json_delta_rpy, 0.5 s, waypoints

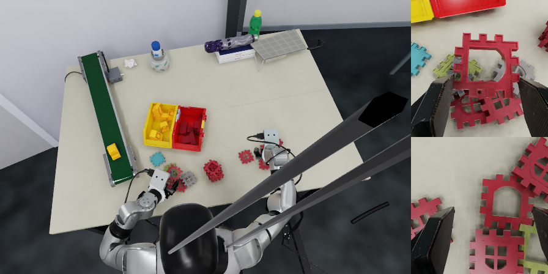R 361 -293 42, 56 -4 -83, -7 -100 0, 62. L 270 69 79, 70 -44 -57, -53 -85 1, 51. Camera -29 -40 1004, 44 -3 -90, -9 -100 -1

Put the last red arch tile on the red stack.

{"right": {"position": {"x": 0.8, "y": -14.1, "z": -24.0}, "rotation": {"roll": 0.6, "pitch": 0.6, "yaw": -4.9}, "grip": 0.77}, "left": {"position": {"x": 7.5, "y": -74.9, "z": 24.0}, "rotation": {"roll": 5.4, "pitch": 9.5, "yaw": -31.8}, "grip": 0.34}}
